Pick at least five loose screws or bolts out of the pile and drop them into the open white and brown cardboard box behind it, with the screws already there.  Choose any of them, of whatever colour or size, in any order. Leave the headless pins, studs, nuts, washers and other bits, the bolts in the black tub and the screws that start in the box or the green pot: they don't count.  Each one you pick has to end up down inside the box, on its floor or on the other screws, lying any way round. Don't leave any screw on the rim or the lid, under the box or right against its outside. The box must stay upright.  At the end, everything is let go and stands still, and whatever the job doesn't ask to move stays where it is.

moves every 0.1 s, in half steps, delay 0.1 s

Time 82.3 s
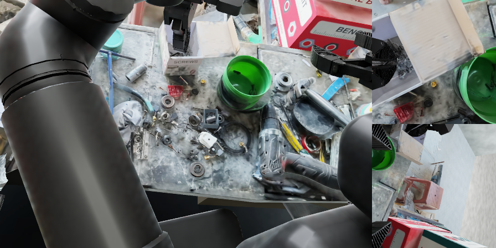C565 R592616354470557577593498537106e678610275 L526665374518598495471501404005e479568307

L506494503
L504494503
L504494503
L502494502
L502496502
hold
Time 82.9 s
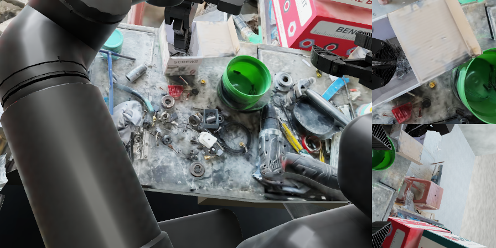C565 R592616354470557577593498537106e678610275 L527665375519598495471501404005e479569307

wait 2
L502498500500500500514
L502496500500500500511
L500494500500500500508
L500492500
L498462500
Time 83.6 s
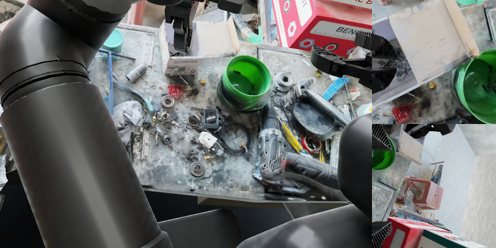C565 R592616354470557577593498537106e678610275 L527663375519598496471501404014e478567306

L496434499
L488412498e470460484
L478408490e463458479
L465412483
L455418477
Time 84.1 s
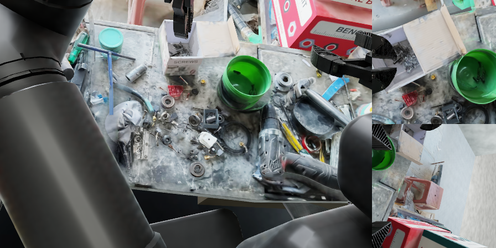C565 R592616354470557577593498537106e678610275 L522643372519598495471501404014e472559303

L470454484
L491486496
L501504496
L500504498
hold
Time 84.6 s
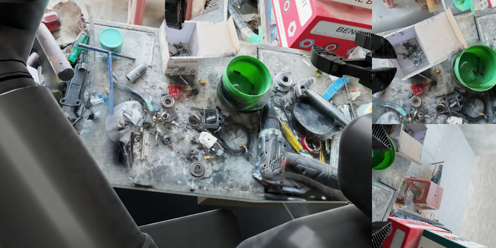C565 R592616354470557577593498537106e678610275 L518637371519598496471501404014e468554299

hold
hold
hold
hold
hold
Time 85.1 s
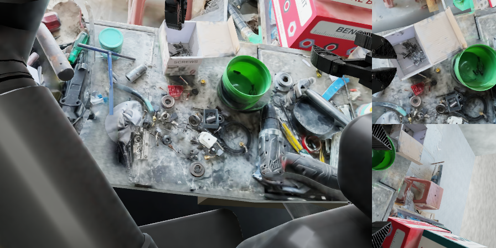C565 R592616354470557577593498537106e678610275 L518638371519598495471501404014e468554299

hold
hold
hold
hold
hold
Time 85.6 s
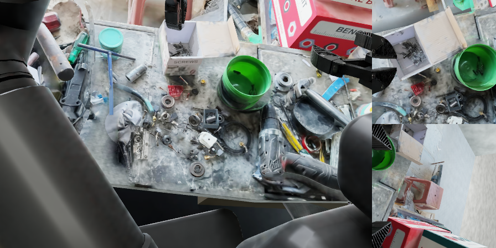C565 R592616354470557577593498537106e678610275 L518638371519598495471501404014e468554299

done
